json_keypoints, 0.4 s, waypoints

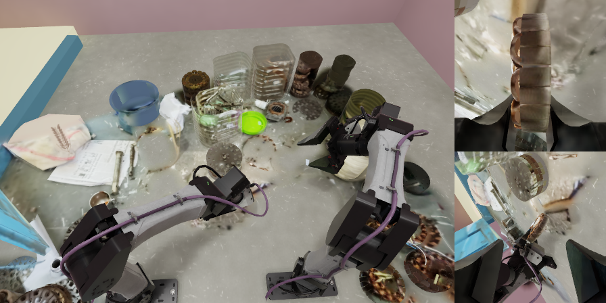R 314 -267 235, 51 53 -67, -46 -49 -74, 75. L 233 40 82, 40 -2 -92, -89 -24 -38, 28. Camera -85 -5 837, 57 -3 -82, -6 -100 0
{"right": {"points": [252.8, -331.1, 315.6, 336.2, -243.7, 270.1, 292.6, -290.7, 199.6]}, "left": {"points": [184.6, 42.3, 191.8, 211.2, 33.9, 72.7, 253.8, 45.4, 90.9]}}

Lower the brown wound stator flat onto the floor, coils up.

{"right": {"points": [252.9, -331.2, 315.6, 336.2, -243.7, 270.2, 292.7, -290.7, 199.7]}, "left": {"points": [129.9, 15.7, 158.8, 210.4, 15.2, 69.3, 223.8, 19.4, 83.5]}}
